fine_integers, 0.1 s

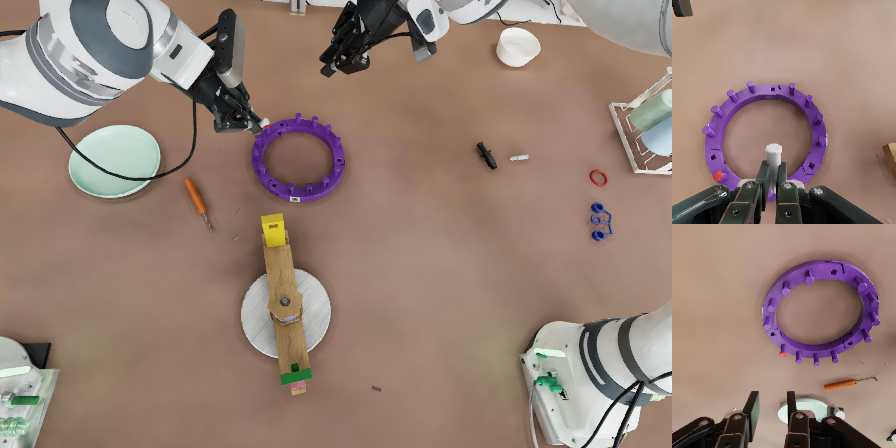R 523 -47 226, 1 56 -83, -100 -6 -5, 28. L 427 88 163, 0 -55 -84, -100 -1 1, 10. Camera -3 7 706, 38 -11 -92, -4 -99 10
52290,-4707,22615,-19407,18071,5377,2757,42726,8815,16280,19023,-18818,5593,1033

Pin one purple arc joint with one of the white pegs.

44630,-3904,20347,-18227,18106,6666,2721,44418,4928,15939,18579,-18199,6327,0
